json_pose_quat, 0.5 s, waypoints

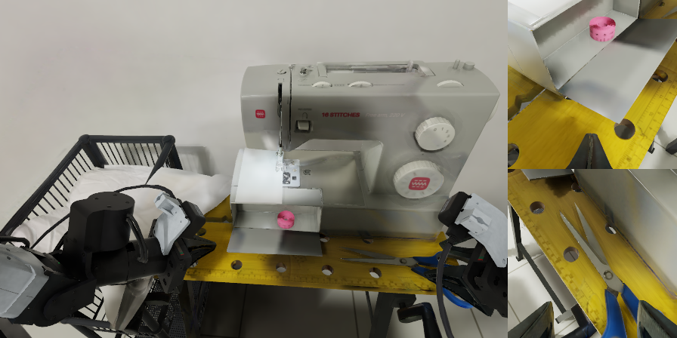R 198 -240 93, 48 50 -72, 81 -58 14, 55. L 229 120 49, 54 -68 -49, -78 -62 0, 0. Camera -63 -16 498, 74 11 -67, 10 -99 -6
{"right": {"position": [0.198, -0.240, 0.093], "rotation": [0.113, -0.812, -0.446, -0.360], "gripper": 0.055}, "left": {"position": [0.229, 0.120, 0.049], "rotation": [0.219, 0.776, -0.376, 0.456], "gripper": 0.000}}

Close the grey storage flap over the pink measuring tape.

{"right": {"position": [0.187, -0.304, 0.082], "rotation": [0.117, -0.838, -0.409, -0.342], "gripper": 0.056}}
